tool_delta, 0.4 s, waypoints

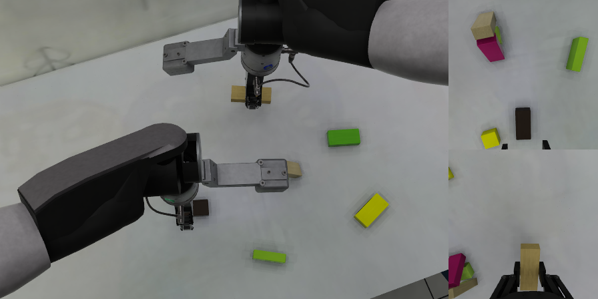R 48 904 357, 0 100 0, 6 0 100, 25. L -62 905 164, 0 100 0, 8 0 -100, 50. Camera 980, 0 96 27, 100 0 0

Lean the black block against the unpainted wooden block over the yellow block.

R499500500500500500491 L506499557500500500501
